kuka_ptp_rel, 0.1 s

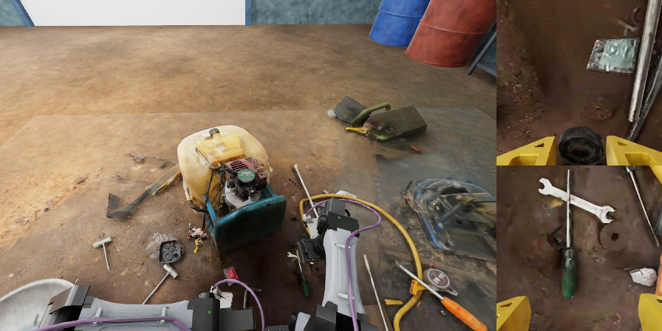R joints -22 70 57 -70 -3 -27, 199 -280 393, 14 1 -99, 9 -100 0, 58. L joints -88 71 45 -62 0 -81, 7 20 335, 0 -3 -100, -12 -99 3, 26. Camera -84 -48 1106, 70 -4 -72, -5 -100 1

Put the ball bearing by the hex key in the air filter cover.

R: GRIP(58.3)
L: PTP_REL {A1 3.91, A2 -1.77, A3 -1.09, A4 -0.65, A5 -0.22, A6 3.90}
L: GRIP(0.0)
